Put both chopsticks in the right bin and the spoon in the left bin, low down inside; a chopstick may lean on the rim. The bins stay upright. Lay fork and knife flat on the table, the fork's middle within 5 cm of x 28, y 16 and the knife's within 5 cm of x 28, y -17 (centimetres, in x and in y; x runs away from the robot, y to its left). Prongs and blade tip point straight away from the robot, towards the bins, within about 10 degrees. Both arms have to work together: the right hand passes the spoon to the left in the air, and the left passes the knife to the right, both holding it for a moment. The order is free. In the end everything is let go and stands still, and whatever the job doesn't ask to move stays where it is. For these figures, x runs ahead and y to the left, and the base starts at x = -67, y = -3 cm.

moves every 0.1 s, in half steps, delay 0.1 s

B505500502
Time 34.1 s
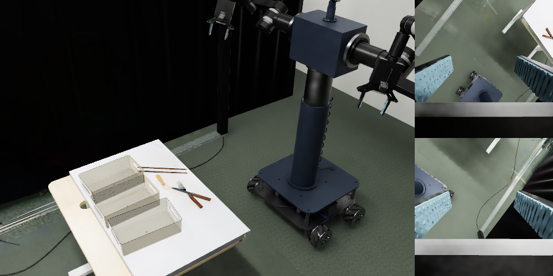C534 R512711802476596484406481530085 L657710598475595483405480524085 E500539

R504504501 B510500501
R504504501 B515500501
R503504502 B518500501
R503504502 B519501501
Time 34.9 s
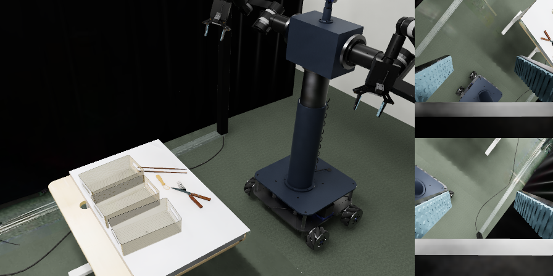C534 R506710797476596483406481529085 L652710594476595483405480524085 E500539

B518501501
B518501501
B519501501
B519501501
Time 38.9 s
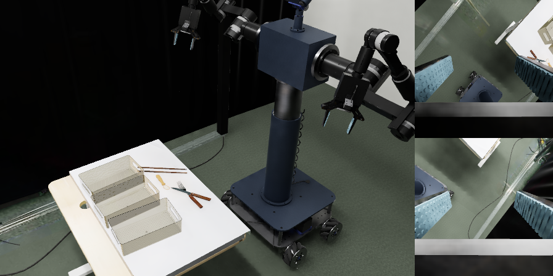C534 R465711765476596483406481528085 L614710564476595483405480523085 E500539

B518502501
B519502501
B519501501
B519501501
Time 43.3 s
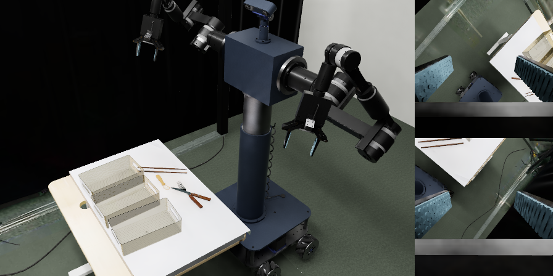C534 R421711729476596483405481526085 L573710531476595482404480521085 E500539

B519501501
B519501501
B518501501
B518501501
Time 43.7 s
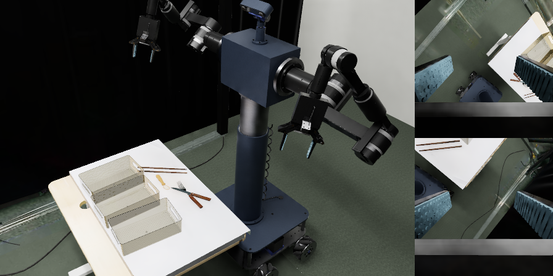C534 R417711725476596483405481526085 L570710528476595482404480521085 E500539

B518501501
B519501501
B519501501
B519501501
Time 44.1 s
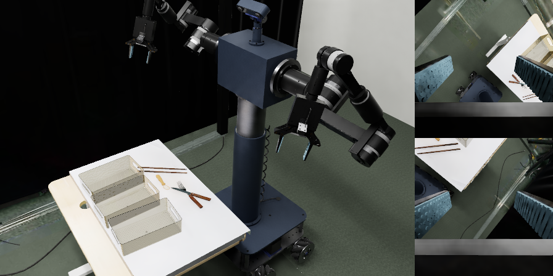C534 R413711722476596483405481526085 L566710525476595482404480521085 E500539

B519501501
B518501501
B518501501
B518502501
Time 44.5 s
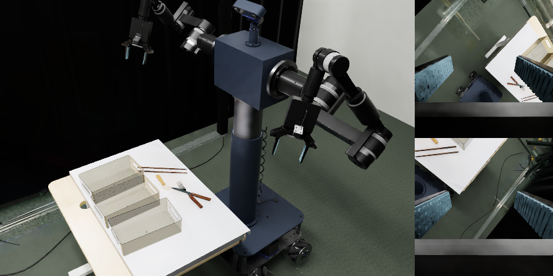C534 R409711719476596483405481526085 L562710522476595482404480520085 E500539

B519502501
B514501500
B509501500
hold
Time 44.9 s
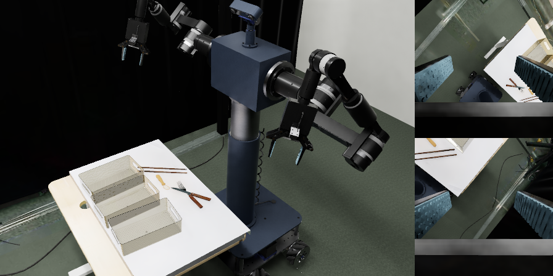C534 R405711716476596482405481525085 L559710519476595482404480520085 E500539

hold
hold
hold
R491510488501510498472 L481512495500488500460
R484520475503520500472 L462524493501478498460
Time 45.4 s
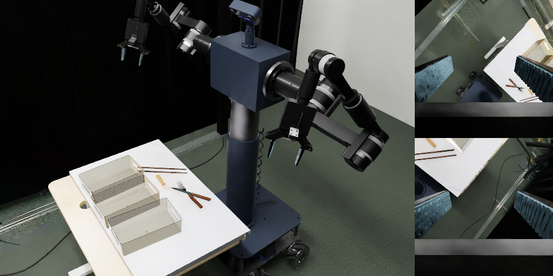C534 R405711715476596483406482527081 L558710518476595482404479518080 E500539

R478538457506532499480 L438544492501466496463
R472550445507542498500 L419560490501454496483
R474568429506548499505 L407576499502454497500
R477582419506552499500 L400588508501454498500
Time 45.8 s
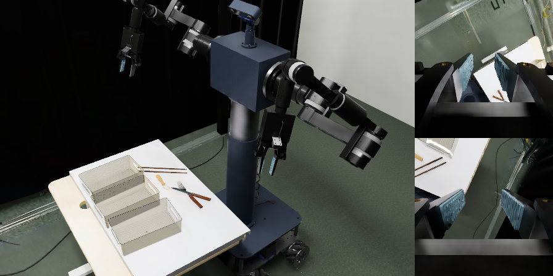C534 R399720705474596493418482554054 L543720517484596477403481488034 E500539

R492592415504546498500 L404596526503458500500
R505596415500542500500 L409598538503464502500
R518598418500538500500 L420600551505468504500
R529598421498534499500 L425600564508472503500
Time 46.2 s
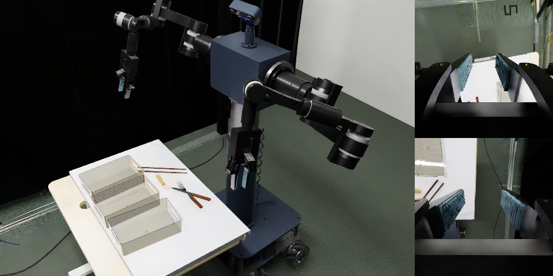C534 R398739687474597503444482581054 L523741522490596475413480455036 E500539

R542598423497530498500 L435598574509474505500
R549596427495528496500 L441598583511474506500
R560594433494526495500 L447594591511476506500
R568592436494526495500 L455592597514478505500
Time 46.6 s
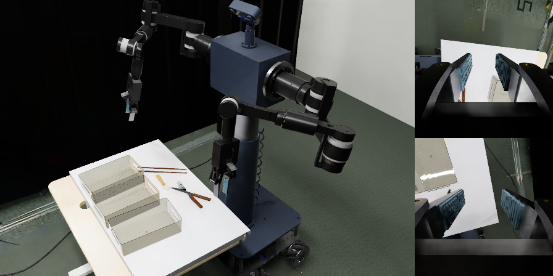C534 R406760670477597506466487593054 L509762539491598480426480435036 E500539

R575588439494524495500 L462586605516478505500
R581586444493524492500 L468582609515478504500
R589582448492524491500 L476576616516480502500
R594578451492522491500 L480572621518480504500
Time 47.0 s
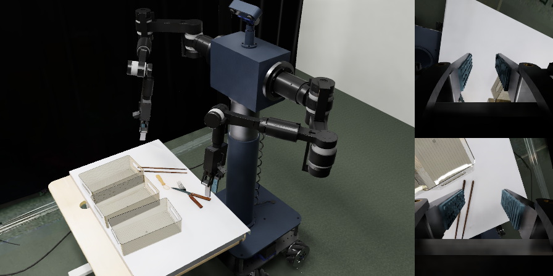C534 R422779657483598504486494599054 L501780561490599489441485421036 E500539

R598574455493522489500 L485566623519480505500
R603570456494522488500 L489562625520480503500
R580570466496516492500 L493564601517484501500
R556570477496510495500 L494566576512490501500
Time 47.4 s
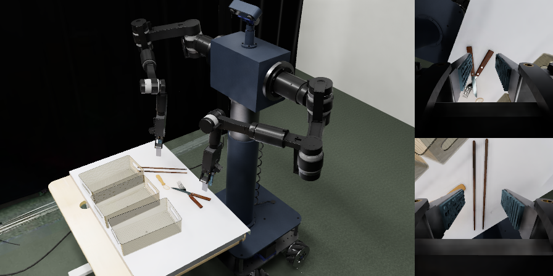C534 R442795647490600501504499600054 L497794587488599502455496411036 E500539

R531554489498506496500 L497556540507494501500
R512540497 L501542516
R503520500 L500522503
R503504500 L502504501
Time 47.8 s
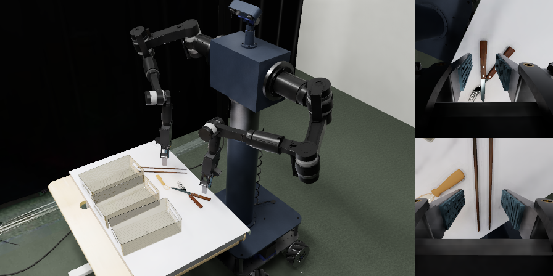C534 R448805645492600500508500600054 L497805594488599506459500409036 E500539

L500500500
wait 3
R502514501 L500518500
R504530501 L500534500
R506538499500498500500 L501544498500502500500
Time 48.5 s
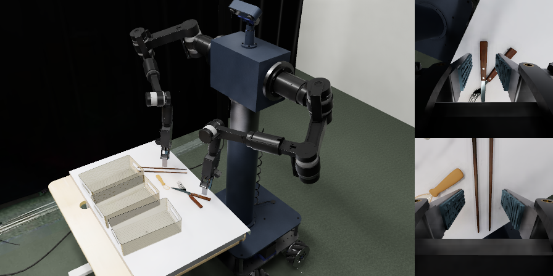C534 R448808645492600500508500600054 L497808594487599506459500409036 E500539

R506542499 L501550498
R504536501 L500536500
R503528502 L500522500
R502520501 L500510500
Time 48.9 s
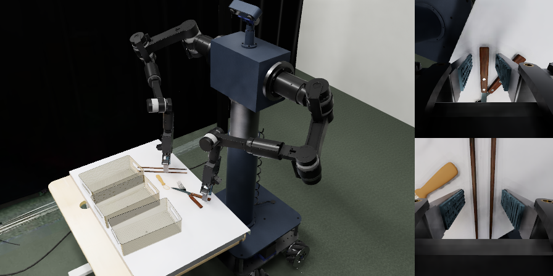C534 R449815645492600500507500600054 L497816594487599506458500409036 E500539

R500516500
R500508500
hold
hold
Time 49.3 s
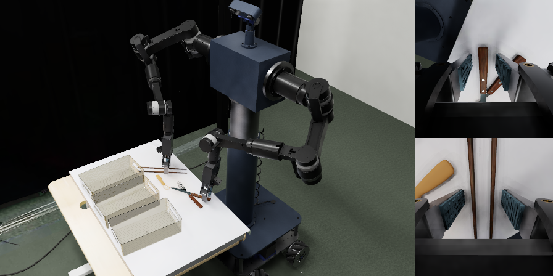C534 R449818645492600500507500600054 L497817594487599506458500409036 E500539

hold
R500502500
R500504500
R500504500
R500504500
R501504498
R500504500
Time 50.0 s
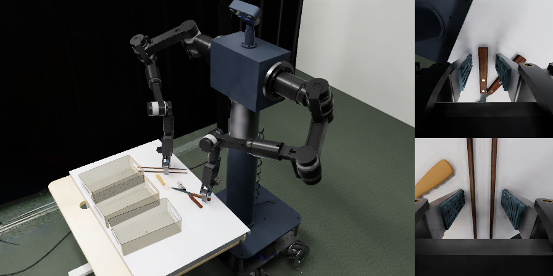C534 R449819645492600500507500600054 L497817594487599506458500409036 E500539

R500504500
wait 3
R500498500
R500496500
hold
R500492500
R500486500
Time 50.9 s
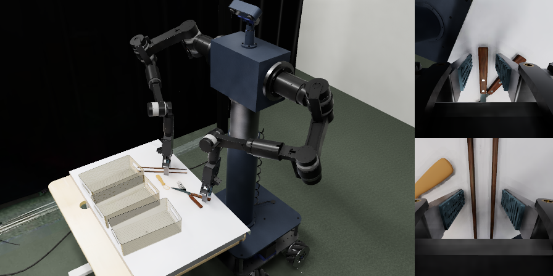C534 R449819645492600500507500600055 L497817594487599506458500409036 E500539

R498492499
hold
hold
hold
R502498501500500500460 L502500501500500500465
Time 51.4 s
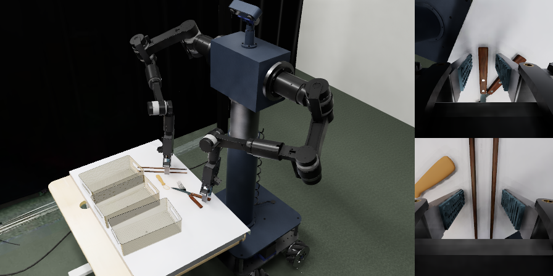C534 R450818645493600500507500600055 L497817594487599506458500409036 E500539

R500498500500500500460 L502500501500500500465
R500500500500500500460 L500500500500500500477
R500500500500500500477 L500500500500500500488
R500500500500500500490 L500500500500500500488
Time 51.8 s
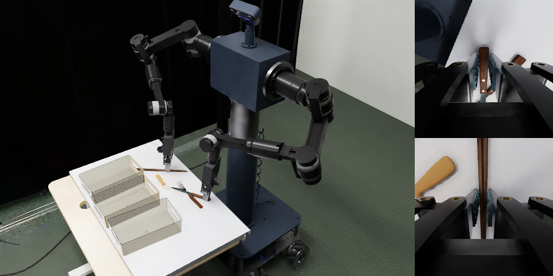C534 R450818645493600500507500600010 L497817594487599506458500409013 E500539

R500500500500500500490 L500500500500500500488
R500500500500500500490
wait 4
R502480501
R503462502
R505438504
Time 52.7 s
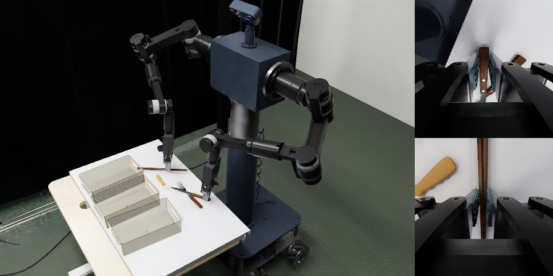C534 R450815645493600500507500600010 L497817594487599506458500409014 E500539

R506418505
R500404503 L500468500
R496394499 L499436502
R453434479500492500490 L475434536499488502490
